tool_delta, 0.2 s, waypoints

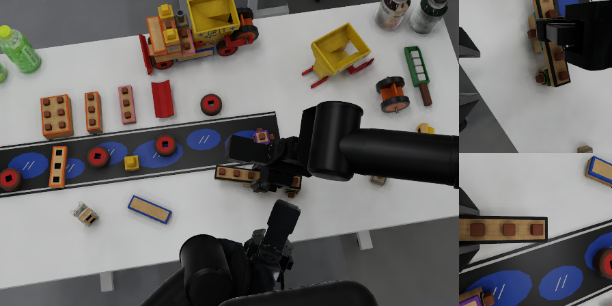R 64 1058 288, -34 94 5, 13 0 99, 31. L 89 1034 145, 19 87 46, 93 -1 -38, 41. Camera 1113, 0 95 31, 100 0 0

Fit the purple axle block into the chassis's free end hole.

R494498509500500500469 L500500500500500500501
